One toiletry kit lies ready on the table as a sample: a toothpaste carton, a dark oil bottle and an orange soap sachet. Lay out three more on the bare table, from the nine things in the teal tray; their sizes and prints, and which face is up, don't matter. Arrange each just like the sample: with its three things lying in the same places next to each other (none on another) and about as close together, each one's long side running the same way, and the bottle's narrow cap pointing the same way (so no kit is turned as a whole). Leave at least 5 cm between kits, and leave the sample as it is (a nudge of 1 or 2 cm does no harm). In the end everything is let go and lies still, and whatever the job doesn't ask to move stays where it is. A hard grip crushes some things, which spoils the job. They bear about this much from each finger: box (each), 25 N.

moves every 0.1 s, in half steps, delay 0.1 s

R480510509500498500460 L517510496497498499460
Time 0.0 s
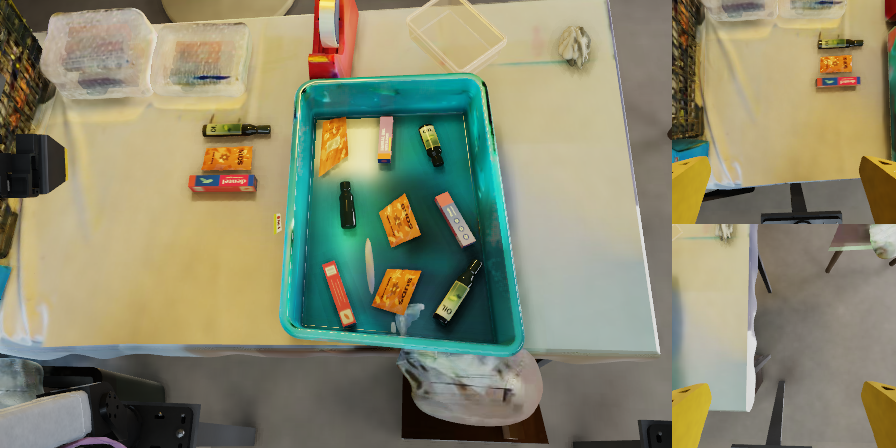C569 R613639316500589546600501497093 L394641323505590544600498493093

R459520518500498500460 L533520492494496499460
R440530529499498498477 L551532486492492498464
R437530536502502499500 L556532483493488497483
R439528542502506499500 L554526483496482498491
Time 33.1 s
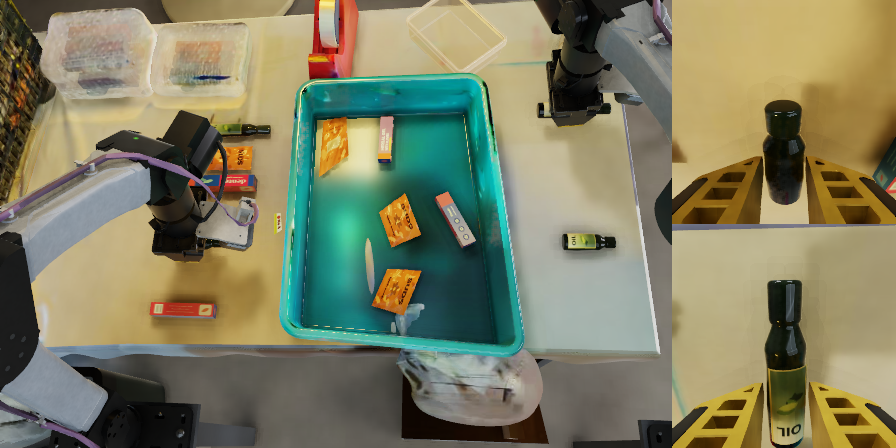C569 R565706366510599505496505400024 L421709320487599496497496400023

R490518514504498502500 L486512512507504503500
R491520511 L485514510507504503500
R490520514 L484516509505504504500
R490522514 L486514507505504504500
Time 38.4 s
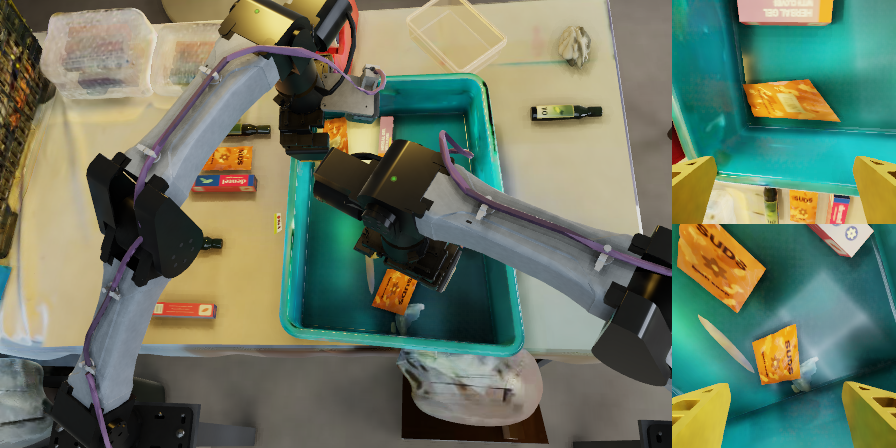C569 R503697305504600498587496451068 L471694360507599511496511401085

R473510485502488506500 L535540498494498492500
R477514487502490506500 L532540497493498493500
R483516492502494506500 L533542495494498495500
R488522494501494504500 L532544493494498495500
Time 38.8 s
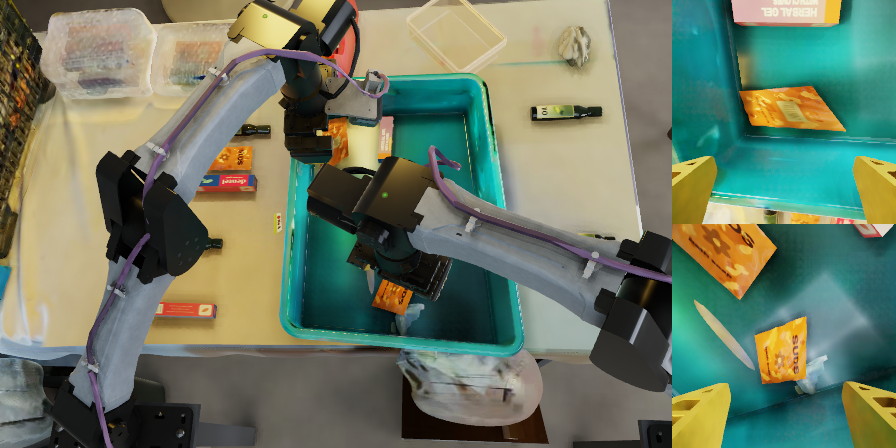C569 R500701304502600498589497455068 L472698361506599510496510401085

R488516494501494504500 L531538496494498495500
R484510494502494506500 L530536494494498495500
R484508494501494504500 L529536492494498495500
R485510493501494504500 L529532492494498495500
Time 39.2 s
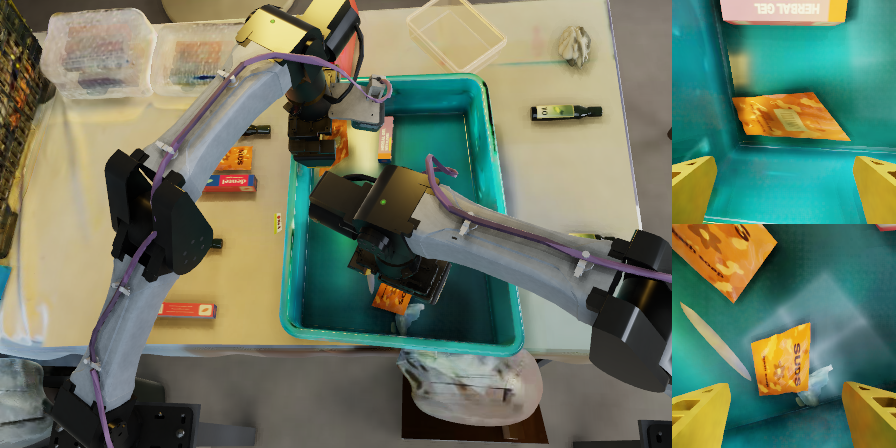C569 R500704303502600498590497455068 L472701361506599509495509400085

R487512492 L530530494495498493500
R490510492 L529530492494498495500
R490504492 L529528492494498495500
R491500494 L529522492495498493500
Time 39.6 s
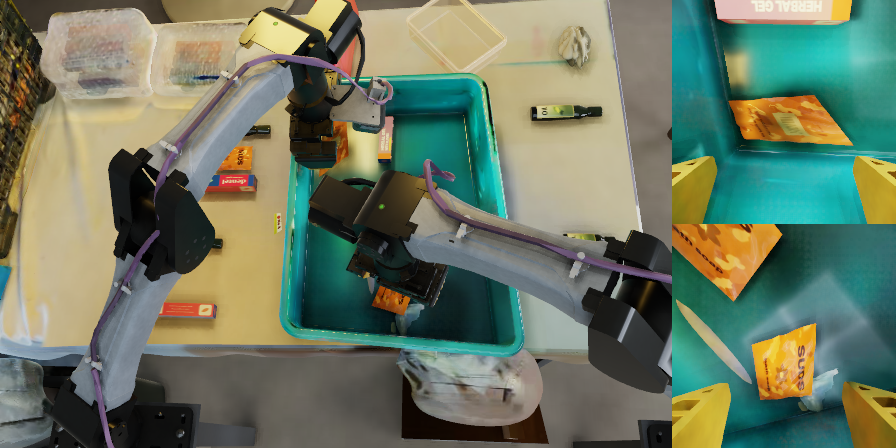C569 R499706303501600498590498456068 L472703362505600508495508400085

R493498493 L529516492497498492500
R494498492 L529512492497498492500
R494498492 L528512491495498493500
R495498493 L523510491495498493500
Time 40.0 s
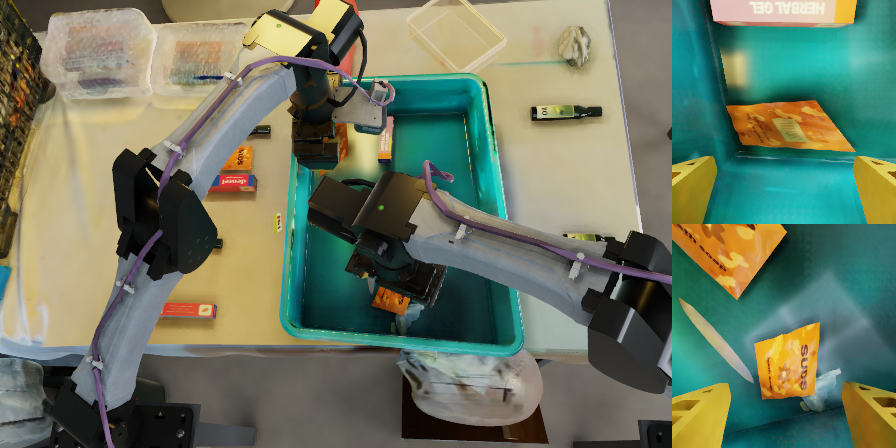C569 R498706303501600498590498457068 L474704361506600508496508400085

R498498497 L517508496497498495500
L506504498
hold
R499496503
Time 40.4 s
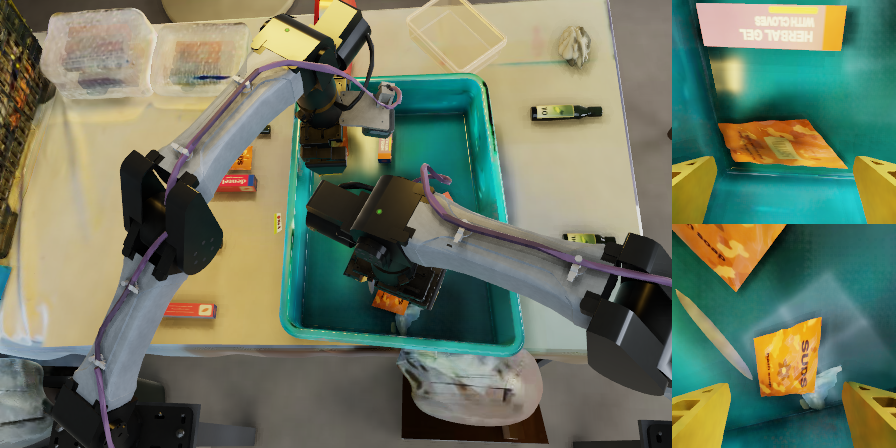C569 R498706302501600498591498458068 L476705360508599506497506400085

R499496503
R499496503
hold
R498496501
R498496501
hold
R498496501
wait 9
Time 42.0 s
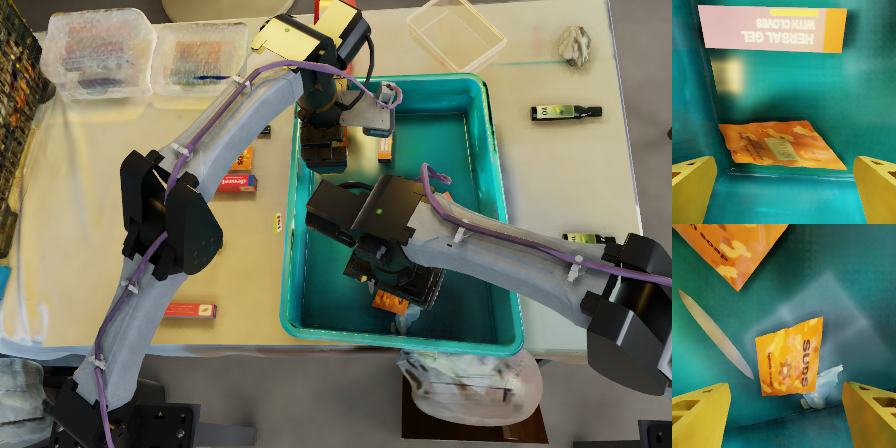C569 R498706302500600498591499458068 L476705360508599506497506400085

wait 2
R502512499 L501512502499500498500
R503522498 L499522503
R503530498 L499528503496500498500
R505534497 L500528500495500496500
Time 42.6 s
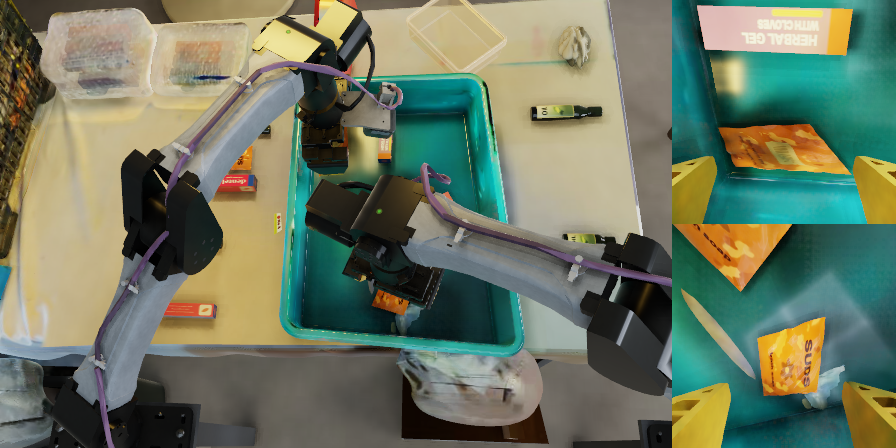C569 R498707302500600498591499458068 L476708360508599506497506400085

R503532498 L502522503497500495500
R502526499 L498524501495500496500
R502526499 L496526501
R503530498 L496528501
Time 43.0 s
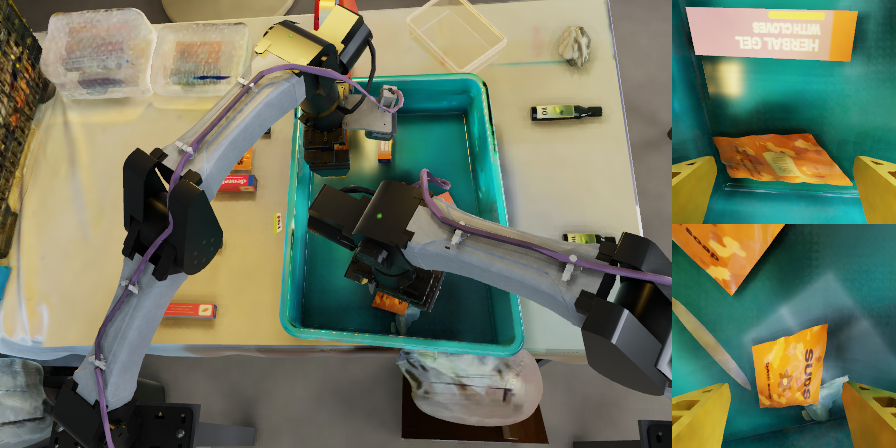C569 R498709302500600499591500458068 L477709360510599506497506400085

R505534497 L494532502
R505530497 L494524502
R503524498 L494520502
R503520498 L495512503
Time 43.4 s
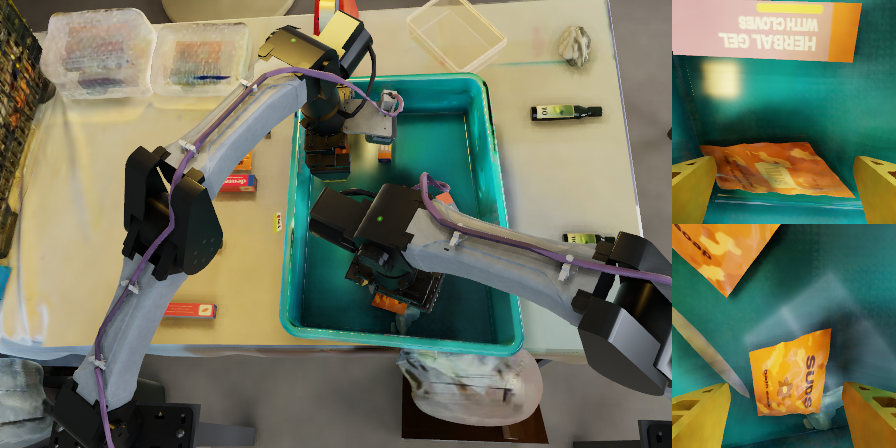C569 R498711302499600499591500458068 L477712360510599504497505400085

R505520497 L495510503
R507520495 L495508503
R507518495 L495506503
R503512498 L495506503
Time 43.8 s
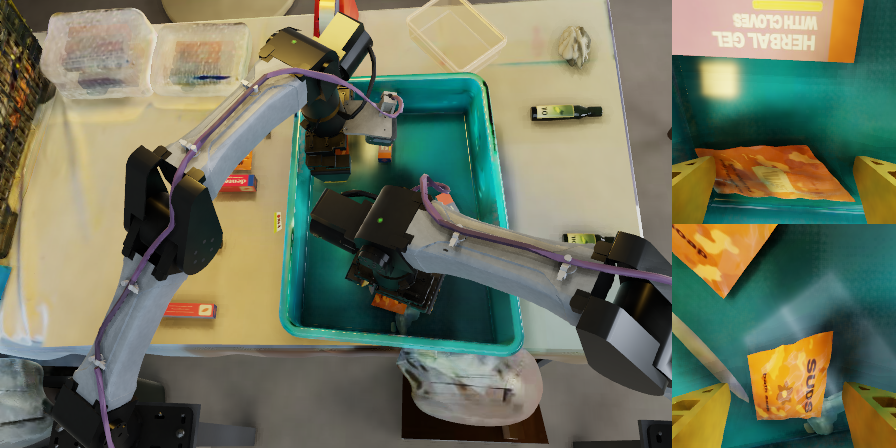C569 R498712302500600498591499458068 L477712360510599504497504400085

R500506500 L495504503
R500504500 L495504503
R502504499 L495504503
L496504501
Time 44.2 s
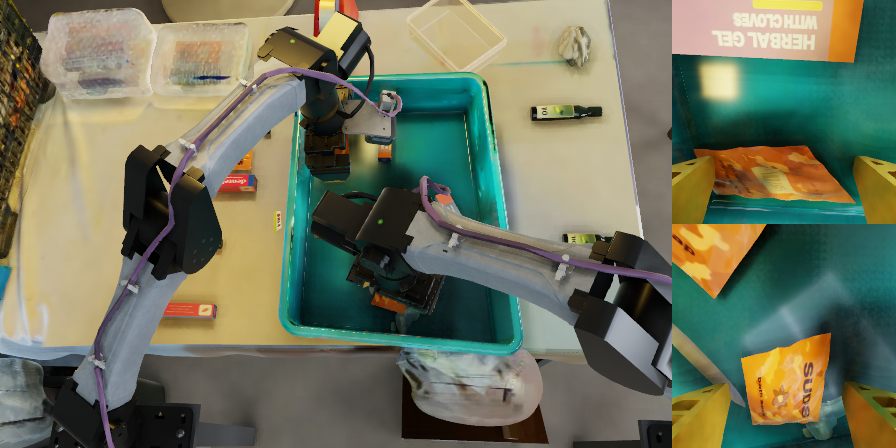C569 R498713302500600498591499458068 L477712360511599504497504400085

L496504501
L496504501
L496504501
L496504501
L496504501
R502500499500500500460 L496504501500500500483
R502500499500500500460 L496504501500500500483
R500500500500500500478 L498504497498500501490
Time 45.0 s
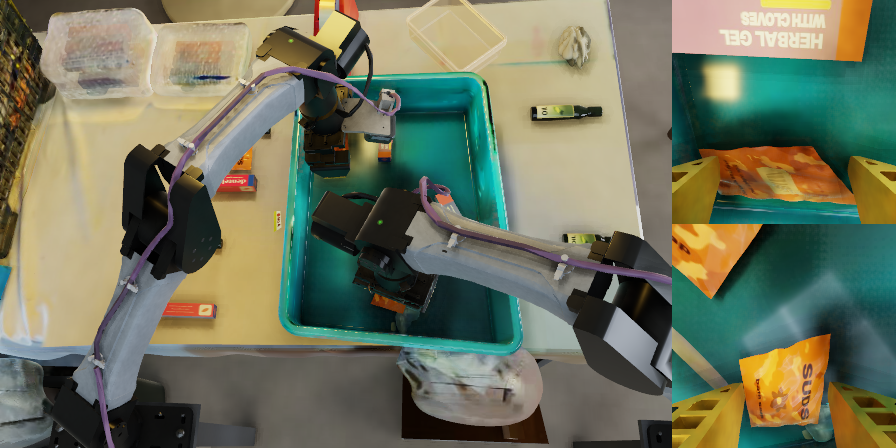C569 R498713302500600498591499458035 L477712362513599506497506400070

R502500499499500498494 L498504489
R502500499500500500494 L496504488496500505500
R502500499500500500494 L496504488496500505500
R502500499499500498504 L496504488
L498504489
L498502489
L498504489
L498504489
L498502489
L498504489
L498504489
L498504489498500504495
L498502489498500504495
L498504489498500504492
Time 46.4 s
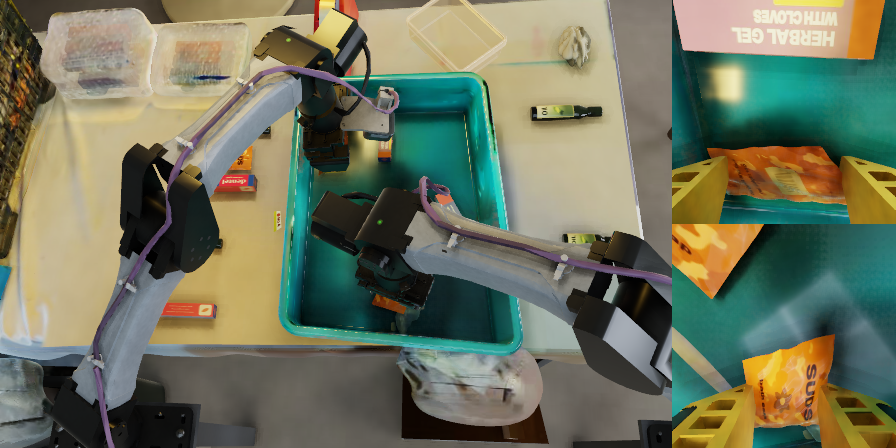C569 R498713302500600498591499458034 L477712362513599506497506400065

L498504489496500505492
L498504489496500505492
L498504489495500503492
L498502489497500502493
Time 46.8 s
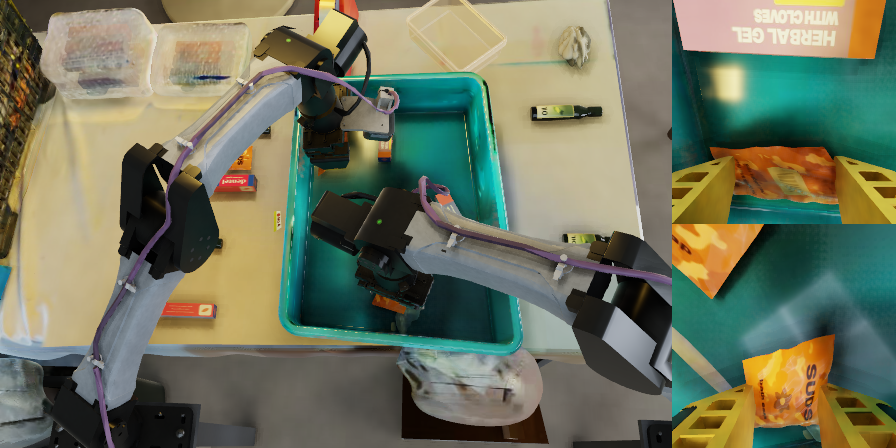C569 R498713302500600498591499458034 L477712362513599506497506400056

L499502491
L499504491
L499504491
L499504491
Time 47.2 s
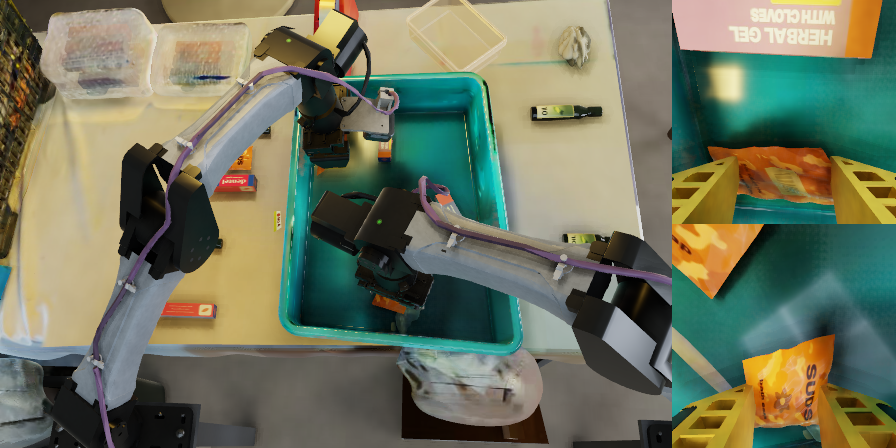C569 R498713302500600498591499458034 L477712362513599506497506400053

L499504491
L499502491
L499504491
L499504491
L499504491
L499504491
L499504491
L499502491
L499502491498500504495
L499502491498500504495
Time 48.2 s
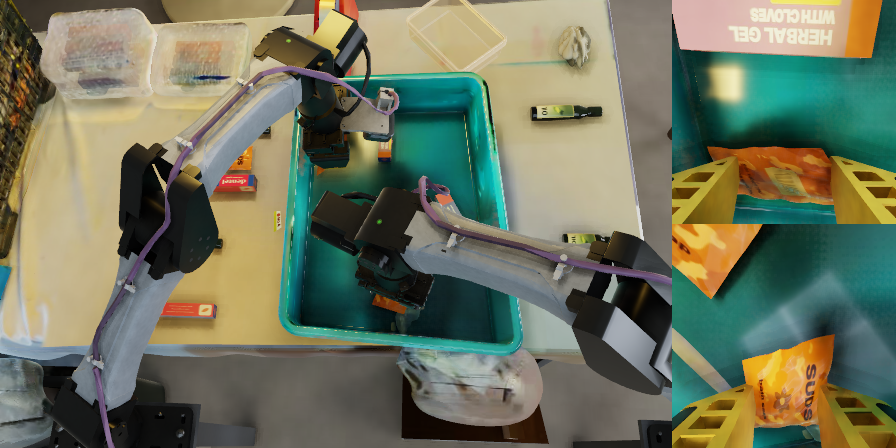C569 R498713302501600498591499458034 L477712362513599506497506400052

L499504491498500504492
L499504491497500502492
L500504493497500502492
L500504493497500502492
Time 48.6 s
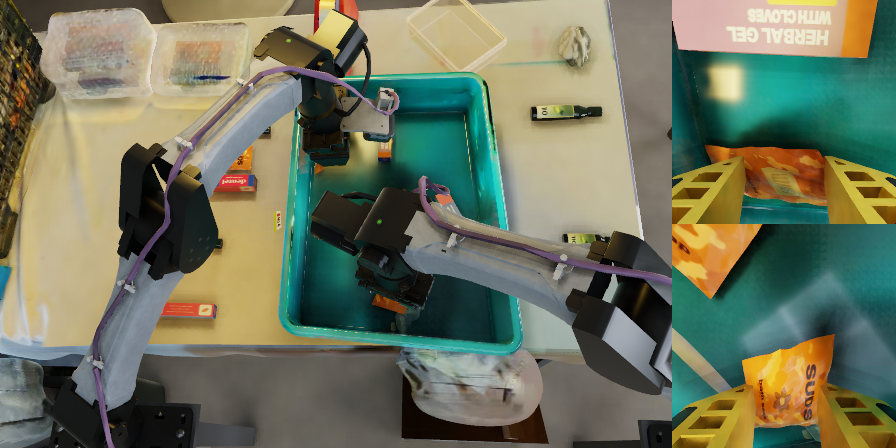C569 R498713302501600498591499458034 L477712362513599505497506400043

L499504496498500504492
L499504496499500503492
L501504497499500503492
L501504497498500501492
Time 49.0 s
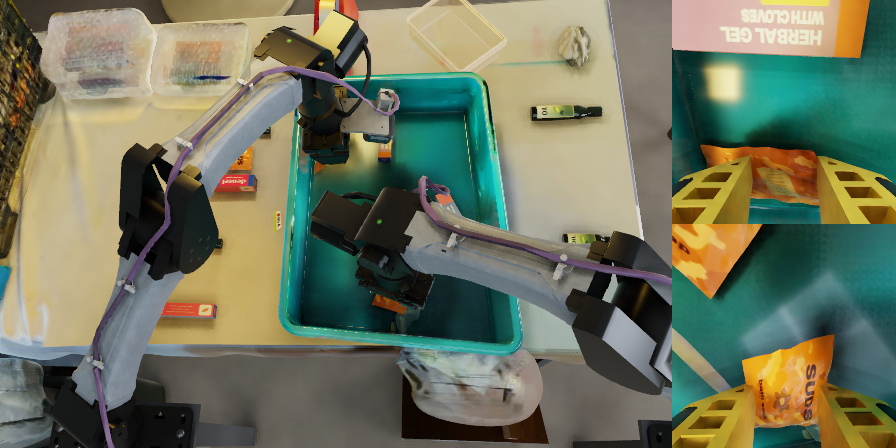C569 R498713302501600498591499458034 L477712361512599505497505400034

L500504500498500501492
L500506500499500503492
L499506503501500502493
L501506504501500502495
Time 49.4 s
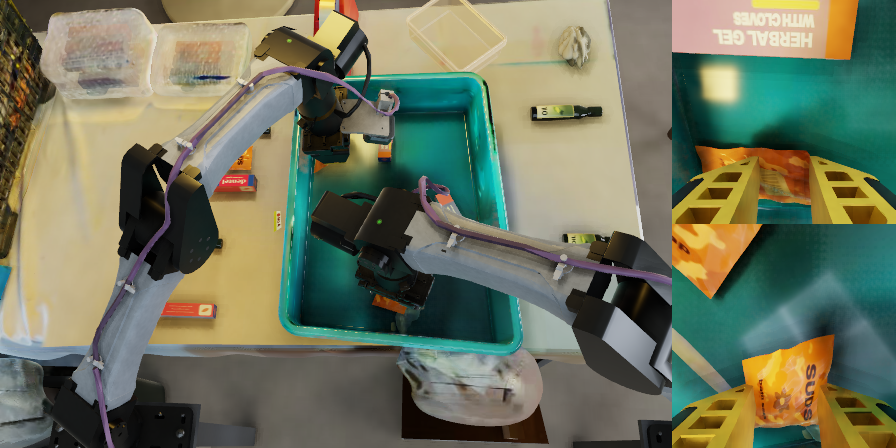C569 R498713302501600498591499458034 L477712360513599503496504400025

L499506506
L499506506
L499506506
L499506506
L499506506
L499506506
L499506506
L499506506
L499506503
L499506503
L499504503
L499504503
R500500500500500500508 L499496503
L499488503
